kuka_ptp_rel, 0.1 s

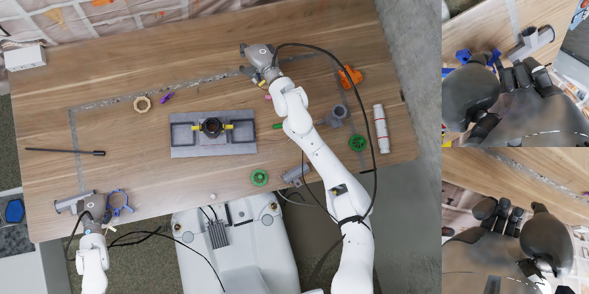R joints -16 -29 -36 -82 -43 -17 32, 758 -154 179, 25 23 -94, -94 30 -18, 26, tips -47 -141 238, -46 -176 237, -11 -127 172, 11 -127 167, 23 -134 139. L joints 101 57 -18 -126 49 20 -30, 380 417 44, -9 24 -97, 94 34 0, 8, tips -65 155 216, -66 172 218, -32 148 127, -13 151 125, 2 166 111. Camera 290 20 1384, 16 -3 -99, -21 -98 0

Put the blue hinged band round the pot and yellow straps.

R: GRIP(26.7)
L: PTP_REL {A1 -0.06, A2 0.00, A3 0.22, A4 -0.01, A5 0.04, A6 0.08, A7 -0.02}
L: GRIP(0.0)
